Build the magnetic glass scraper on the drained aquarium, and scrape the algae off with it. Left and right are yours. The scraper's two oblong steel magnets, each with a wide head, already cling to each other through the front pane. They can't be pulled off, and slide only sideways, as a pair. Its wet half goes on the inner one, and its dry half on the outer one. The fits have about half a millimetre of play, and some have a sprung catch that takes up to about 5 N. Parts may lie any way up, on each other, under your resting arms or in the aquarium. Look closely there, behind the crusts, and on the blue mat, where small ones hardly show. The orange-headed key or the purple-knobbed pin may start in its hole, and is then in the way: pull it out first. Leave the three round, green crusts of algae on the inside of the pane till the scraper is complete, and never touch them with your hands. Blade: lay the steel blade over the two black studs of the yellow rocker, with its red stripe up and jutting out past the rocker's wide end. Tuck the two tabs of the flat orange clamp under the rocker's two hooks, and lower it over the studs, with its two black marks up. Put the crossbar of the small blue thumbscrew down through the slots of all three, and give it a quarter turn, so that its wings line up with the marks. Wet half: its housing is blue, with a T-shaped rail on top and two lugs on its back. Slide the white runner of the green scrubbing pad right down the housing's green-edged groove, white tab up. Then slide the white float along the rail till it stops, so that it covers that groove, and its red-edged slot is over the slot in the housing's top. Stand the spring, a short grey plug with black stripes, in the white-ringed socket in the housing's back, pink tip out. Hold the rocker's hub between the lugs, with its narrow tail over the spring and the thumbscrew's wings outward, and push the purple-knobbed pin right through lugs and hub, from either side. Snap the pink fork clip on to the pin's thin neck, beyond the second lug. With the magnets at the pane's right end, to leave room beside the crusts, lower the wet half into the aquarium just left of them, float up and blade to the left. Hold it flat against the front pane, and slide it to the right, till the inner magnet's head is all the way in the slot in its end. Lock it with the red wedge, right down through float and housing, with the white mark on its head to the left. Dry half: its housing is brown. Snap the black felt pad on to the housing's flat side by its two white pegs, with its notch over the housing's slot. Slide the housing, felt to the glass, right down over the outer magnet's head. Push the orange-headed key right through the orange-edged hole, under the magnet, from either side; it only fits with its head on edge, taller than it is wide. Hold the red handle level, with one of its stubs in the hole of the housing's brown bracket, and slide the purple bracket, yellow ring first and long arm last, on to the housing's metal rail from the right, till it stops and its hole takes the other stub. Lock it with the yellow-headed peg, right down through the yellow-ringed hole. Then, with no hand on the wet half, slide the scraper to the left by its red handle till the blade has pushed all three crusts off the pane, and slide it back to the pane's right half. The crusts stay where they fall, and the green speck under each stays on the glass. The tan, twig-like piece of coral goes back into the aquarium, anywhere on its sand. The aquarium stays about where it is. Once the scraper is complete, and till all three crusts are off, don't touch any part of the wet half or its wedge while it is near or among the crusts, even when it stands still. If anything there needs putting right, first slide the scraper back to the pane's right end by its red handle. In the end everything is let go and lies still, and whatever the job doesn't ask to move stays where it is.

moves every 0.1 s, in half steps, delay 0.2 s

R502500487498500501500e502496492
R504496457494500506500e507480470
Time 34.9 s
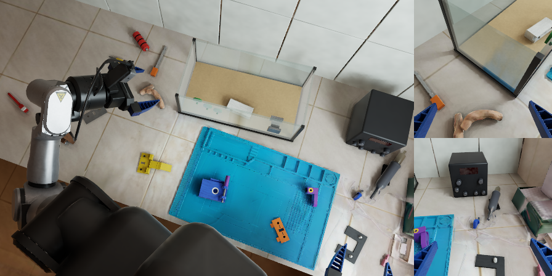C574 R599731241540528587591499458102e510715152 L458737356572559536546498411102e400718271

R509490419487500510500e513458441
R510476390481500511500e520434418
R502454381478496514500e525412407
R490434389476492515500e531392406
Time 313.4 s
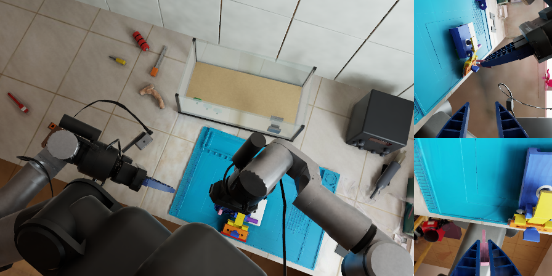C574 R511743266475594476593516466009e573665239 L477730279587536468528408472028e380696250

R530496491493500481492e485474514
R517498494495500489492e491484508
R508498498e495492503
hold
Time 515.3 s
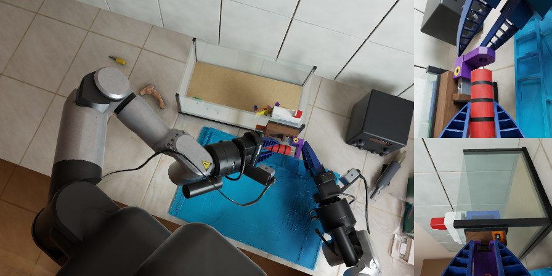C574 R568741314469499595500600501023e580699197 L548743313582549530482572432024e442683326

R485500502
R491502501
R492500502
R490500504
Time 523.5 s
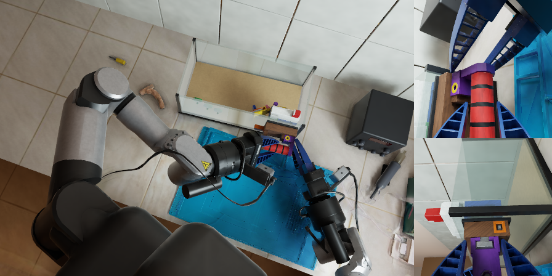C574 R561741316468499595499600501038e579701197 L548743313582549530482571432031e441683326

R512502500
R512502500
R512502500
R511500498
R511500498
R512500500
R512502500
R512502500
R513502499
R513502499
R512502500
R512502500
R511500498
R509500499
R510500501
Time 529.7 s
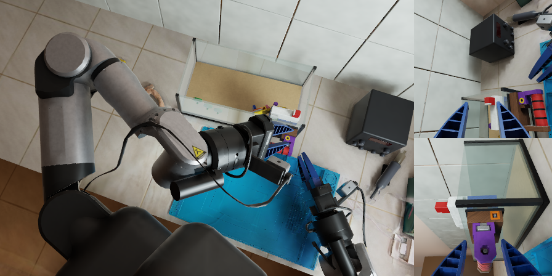C574 R565741306469499595500600501038e581699189 L545687306581550530481571432031e440648327

L500502500
L500502500
hold
hold
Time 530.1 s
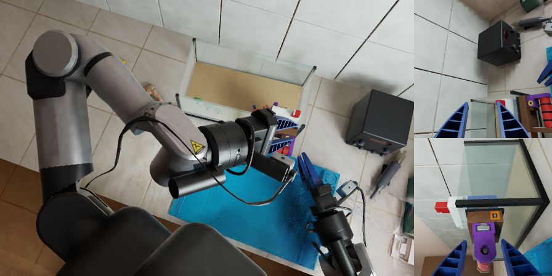C574 R565741306469499595500600501038e581699189 L546684306582549530482572432031e439645327

hold
L502500499e503500501
L507494500500500496500e500500500
L518484503499502491500e500500500
L526478505497502488500e497500499
L532470511494502483500e496498500
L536464513495504480500e493498500
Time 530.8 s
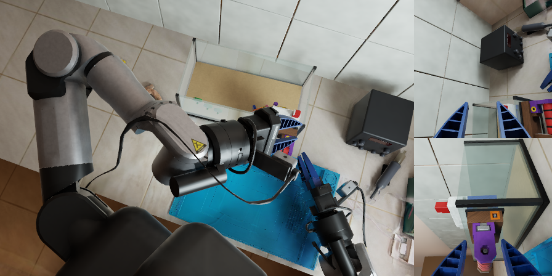C574 R565741306469499595500600501038e581699189 L549681307585544529486572432031e439645327

L538458516496504479500e493498500
L540452515495506477500e495498499
L541450517497508476500e493498500
L539450521500510477500e492498498
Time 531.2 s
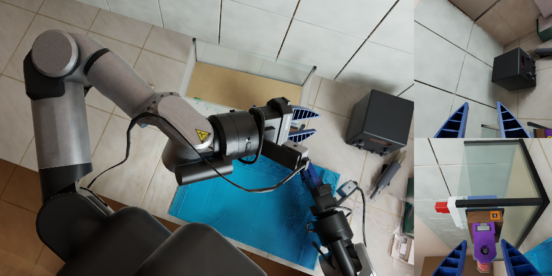C574 R565741306469499595500600501038e581699189 L558671308592531523494570429031e438644326

L535452519501514478500e490498499
L529456517502516480500e490496499
L523466519506516482500e490496499
L518478517509518488500e490498499
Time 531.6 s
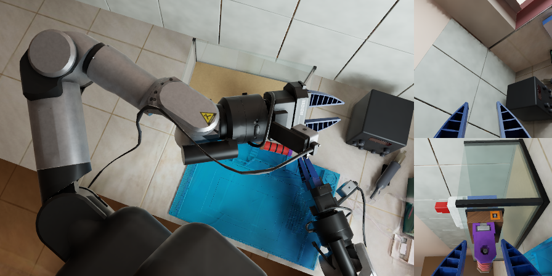C574 R565741306469499595500600501038e581699189 L566661311598514513499571429031e436644326

L510492517510520494500e487498498
L503508520512520500500e487496498
L496528524514520508500e487496498
L488550531515518517500e487498498
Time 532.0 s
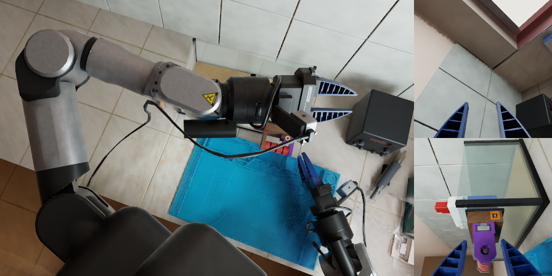C574 R565741306469499595500600501038e581699189 L568658313600508498493576435031e434643326

L476568541515516524500e487498498
L464586548516514530500e486498497
L449602562516510537500e486498497
L434616576515506544500e487500498
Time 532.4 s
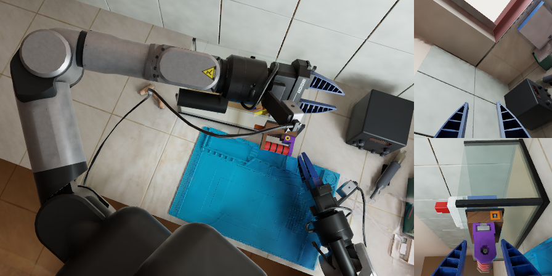C574 R565741306469499595500600501038e581699189 L564671320596525486471579446031e431643326

L417620591514500550500e487500498
L397622600513494553500e486500497
L377620610513488555500e485498498
L359614614510482559500e486498497
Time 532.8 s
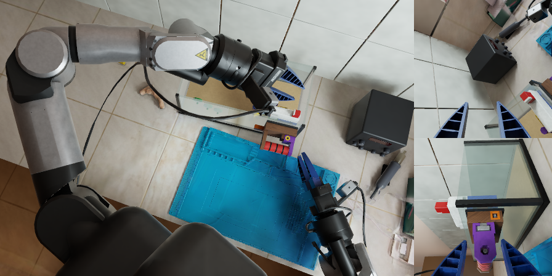C574 R565741306469499595500600501038e581699189 L546697337580559488443569455031e429642325

L344598617510476559500e489498497
L330582616510472559500e486498497
L318564609508468559500e489500497
L315546599508466556500e489500497
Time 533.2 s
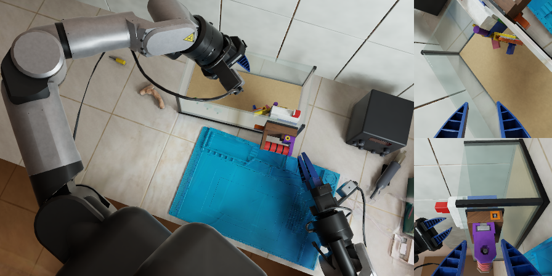C574 R565741306469499595500600501038e581699189 L514718361547588504426542448031e426642324

L313528589509464553500e489498497
L318514574509464549500e489498497
L327498562509464546500e489500497
L340488549509466541500e492500498
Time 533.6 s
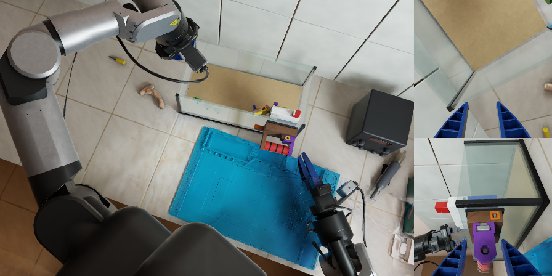C574 R565741306469499595500600501038e581699189 L475725380507598517430517431031e424642324

L358482536509468537500e493500497
L374478523506470534500e495500499
L396476517507476526500e495500499
L417480511505480520500e495500499
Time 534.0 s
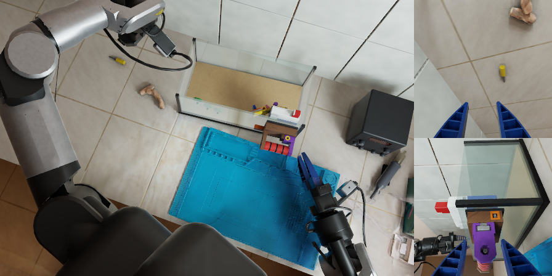C574 R565741306469499595500600501038e581699189 L444722387474595520445503416031e422642323

L440484506504486514500e497500499
L467490504502492508500e500500500
L485496502e500500500
L494498501
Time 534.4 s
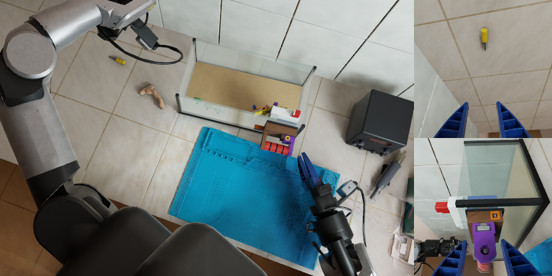C574 R565741306469499595500600501038e581699189 L432718389463591519454500411031e422641323

hold
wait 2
L499522505e508508505
L501578513501500502500e523530514
L502644511e538560524
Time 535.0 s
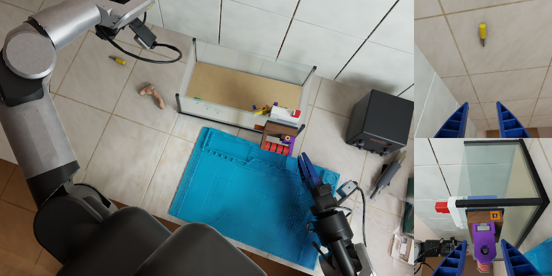C574 R565741306469499595500600501038e581699189 L431719390462590520455501411031e423644324

L492682498e541582524
L482676483e532584518
L482624478e520562509
L490554487e509528504
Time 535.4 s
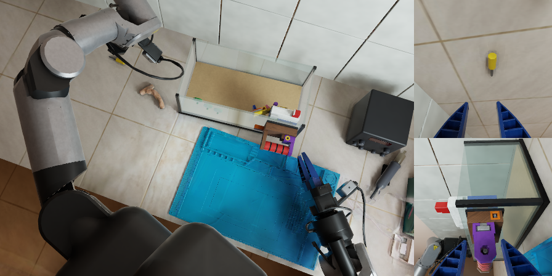C574 R565741306469499595500600501038e581699189 L431751391462590521455502411031e428653327

L498512497
hold
hold
hold
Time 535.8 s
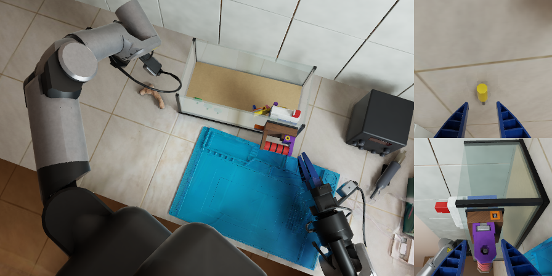C574 R565741306469499595500600501038e581699189 L430758390461590520455500411031e430660328

hold
L499518503e505514501
L490546506e513534502
L486552504e513536502
L490528499e507520500
L495508499
hold
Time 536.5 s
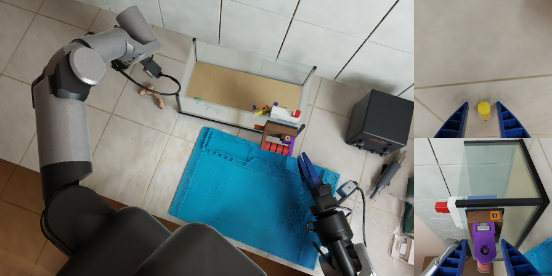C574 R565741306469499595500600501038e581699189 L428765391462590520454500411031e432664328

hold
hold
L499502498499500498469
L499504498499500498469
L497502499500498500484
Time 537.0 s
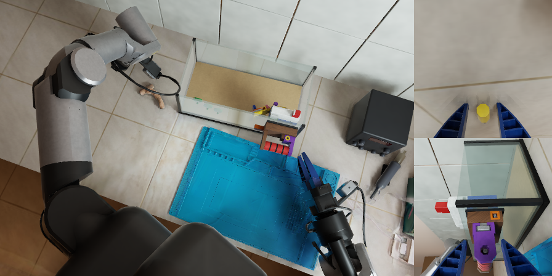C574 R565741306469499595500600501038e581699189 L428766391462590520454500411017e432664328

L497502499500498500489
L502502499500500500489
L502500499500500500489
hold
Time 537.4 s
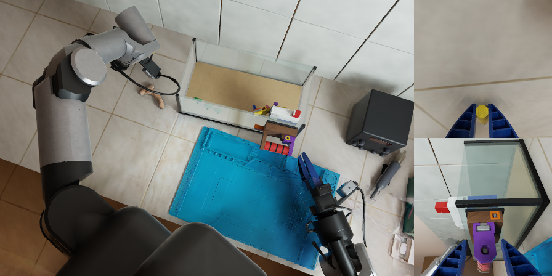C574 R565741306469499595500600501038e582698189 L428766391462590520455500411012e432665328

hold
R494494494501492490500e509486504
R481482476503472467500e530454510
R477474451503454444500e546416514
R494478429501448433500e551394511
R512486420498452443500e540398504
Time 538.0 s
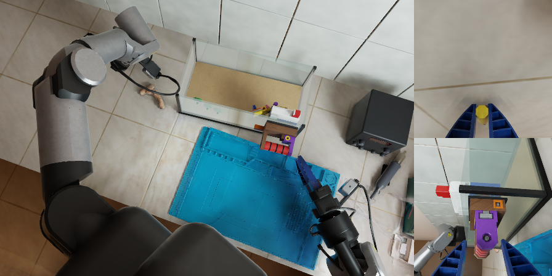C574 R562739300452506588521598504038e586690190 L428766391462590520455500411012e432665328

R517492440496470463500e522430501
R513496476498490485500e509470499
R501498495
hold
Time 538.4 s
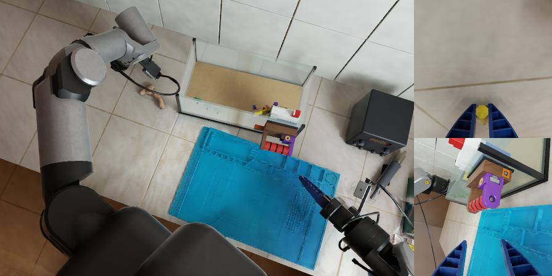C574 R564737289438524575546588511038e592676191 L428766391462590520455500411012e432664328

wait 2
L500462500
L500422500
L498394508
L499388505
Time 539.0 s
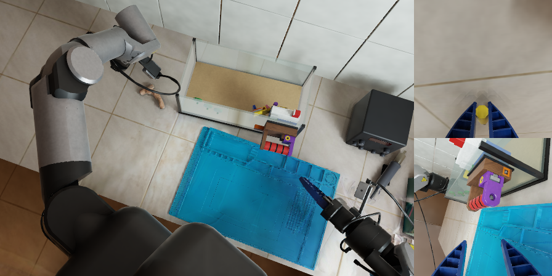C574 R564737288438524575546588511038e592675191 L428758390462590519455500411012e429660328

L500384504e457460487
L501384506e460468485
L502388503
L500386504
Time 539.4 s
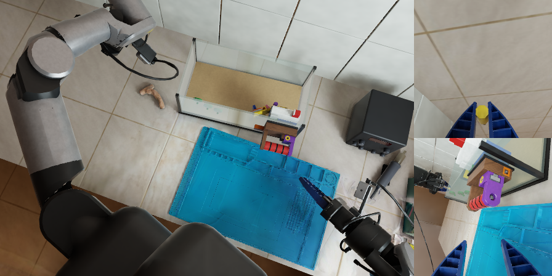C574 R564737288438523575546588511038e592676191 L428735390461590519455499411012e423650326

L501430506
L501478506
L496498500
L496498500
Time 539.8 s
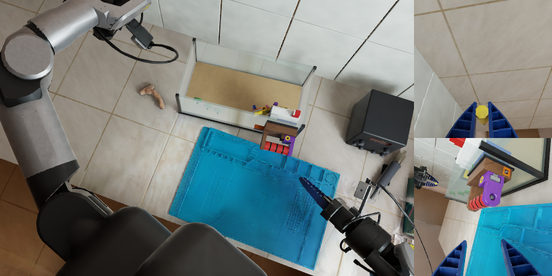C574 R564737288438523575546588511038e592676191 L429721391462590520455500411012e420645324

L494498501
L494498501
L494498501
L496498500
L496498500
L494498501
L494498501
L495500503
L495500503
L496498500
hold
L496500500
L495500503
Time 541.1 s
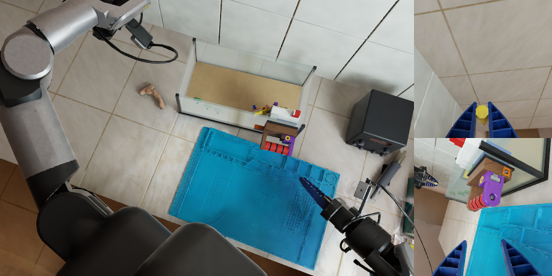C574 R564737288438523575546588511038e592676191 L429721390462590520454500411012e420645324

L497498502
L496498500
hold
L497500502
L497500502
L496500500
hold
L497500502
L497498502
L497498502
L496500500
L514502501500502496490e500500500
L567510501503508482490e505498501
L640516494504516465490e510496501
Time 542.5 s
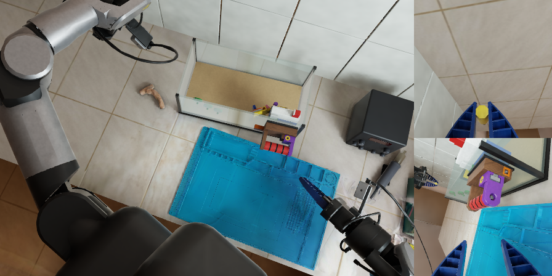C574 R564737288438523575546588511038e592676191 L430721391463591520454501411012e420645324

L704510476502522450490e515492502
L746496450501524436490e518490503
L770474419497524429490e517488501
L770448386488524427490e522488501
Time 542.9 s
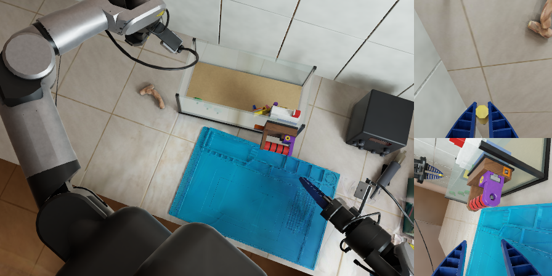C574 R564737288438523575546588511038e592676191 L469723385501597524447521418012e422644324

L754424359482522429490e522488501
L719408345478518434490e519488500
L679404344474516443490e519488500
L634410359475512455490e516490500
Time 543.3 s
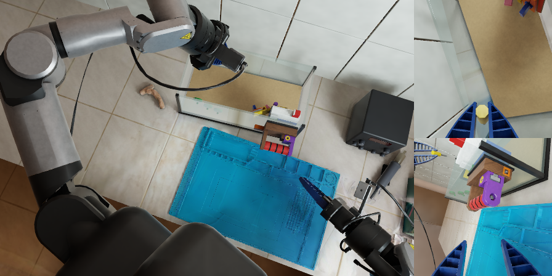C574 R564737288438523575546588511038e592676191 L522709357553585509452539421012e426641324

L590428391480510468490e512492500
L547456436489506481490e507496500
L517482478496502493490e502498499
L503496498
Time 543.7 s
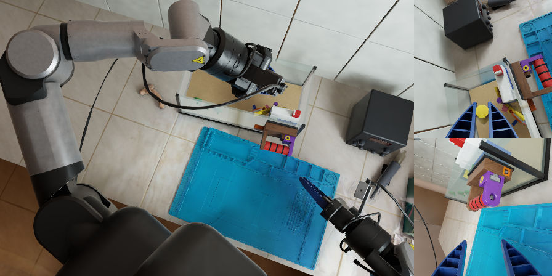C574 R564737288438523575546588511038e592676191 L543694334572569493456538419012e429640324

hold
hold
hold
L509514495495498499490e507506503
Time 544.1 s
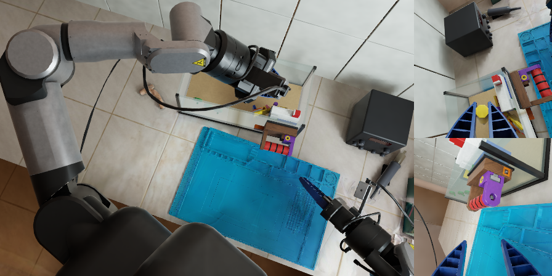C574 R564737288438523575546588511038e592676191 L544694334573568493456538419012e430641325

L529546475481494495490e522522510
L546588453463488492490e539546518
L551614438451482493490e546566521
L546620434449480496490e545574517
L534604441456482497490e538568512
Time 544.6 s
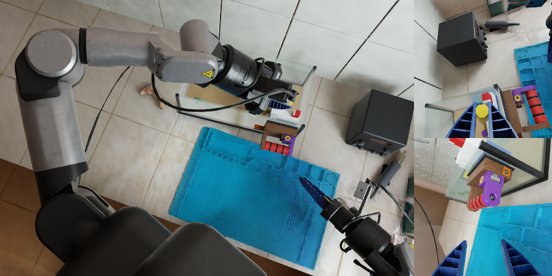C574 R564737288438523575546588511038e592676191 L553707325578560484465521409012e435647327

L519570465470486497490e522546505
L503532486487494501490e508520502
L500508500
hold
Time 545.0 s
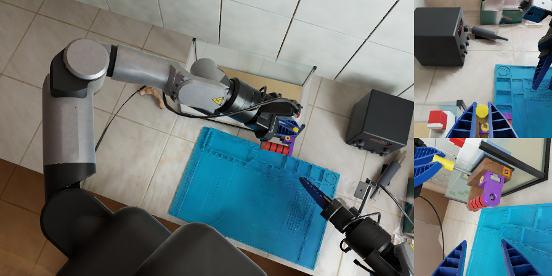C574 R564737288438523575546588511038e592676191 L558722317581555478474500403012e440657329

hold
hold
L498508501502500499490e497504499
L495520499504500495490e494514501
L492522498e491516501
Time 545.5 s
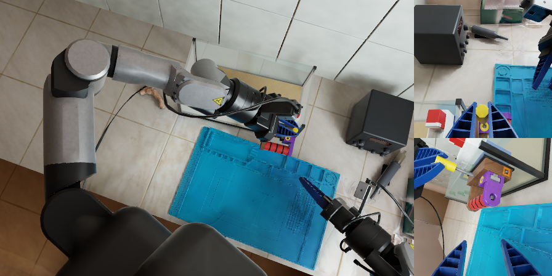C574 R564737288438523575546588511038e592676191 L558722317581555479474500403012e440658329

L492516498e496508500
hold
hold
hold
